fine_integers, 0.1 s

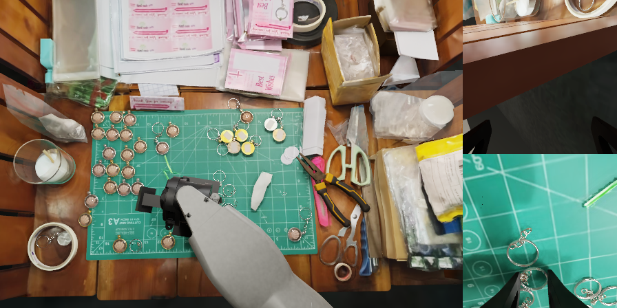R 488 -184 12, 0 0 -100, 98 -18 0, 24. L 365 232 146, 79 -3 -62, -62 2 -79, 89. Camera 442 -233 744, 21 -2 -98, -2 -100 2
48755,-18351,1247,-24175,-20054,-94,2412,36456,23196,14578,-16565,17121,-8397,8896

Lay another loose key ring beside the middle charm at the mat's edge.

48744,-18324,2371,-24169,-20161,-150,1803,36456,23196,14578,-16565,17121,-8397,8896
